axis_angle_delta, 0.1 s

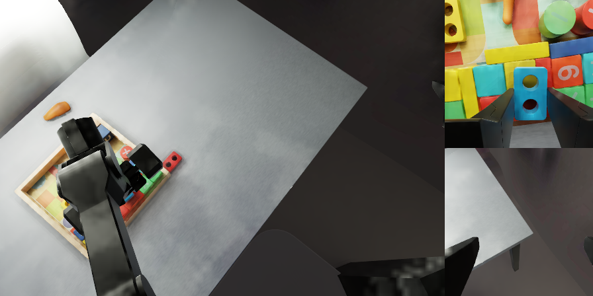R 356 -253 285, 76 -2 -65, -1 -100 2, 86. L 433 331 60, 18 8 -98, 43 -90 0, 24. Camera 222 191 733, 32 -12 -94, -34 -94 0

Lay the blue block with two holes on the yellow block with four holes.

right position: 0.0 0.0 0.0; rotation: 0.06 -0.86 0.50 0.1
left position: 1.3 7.7 0.0; rotation: 0.06 -0.07 1.00 4.5; gripper: 1.8
